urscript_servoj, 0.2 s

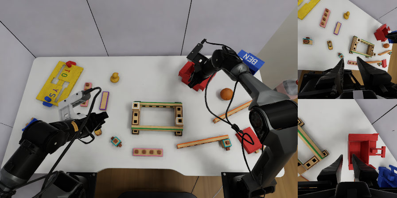R joints 13 114 -86 13 49 -43, 436 -164 118, 24 24 -94, 76 -65 2, 29. L joints -28 52 -46 0 60 -51, 194 208 242, 40 -23 -89, 32 -87 37, 38. Camera 12 8 854, 40 3 -92, 0 -100 -4
servoj([0.2276, 1.9861, -1.4969, 0.2187, 0.8592, -0.7554]) # right
rq_move(182) # right
servoj([-0.4884, 0.9105, -0.8105, -0.0052, 1.0532, -0.8823]) # left
rq_move(158) # left

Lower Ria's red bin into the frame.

servoj([0.2102, 2.0078, -1.5267, 0.2081, 0.9201, -0.7738]) # right
rq_move(185) # right
